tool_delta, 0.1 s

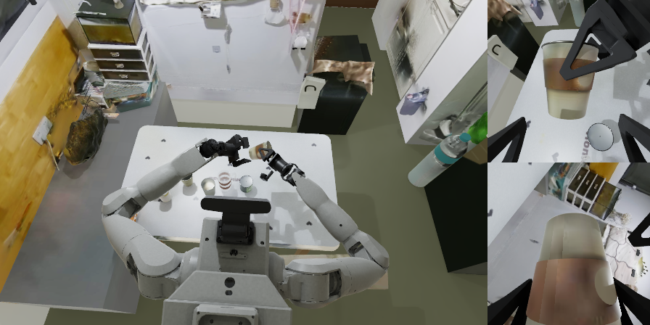R 98 1165 735, -64 21 74, -43 -89 -11, 71. L 15 1121 711, 74 60 30, 19 23 -95, 89. Camera 1462, 0 86 50, 100 0 0

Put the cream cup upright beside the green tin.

R495520514492494497498 L503468491485487508501
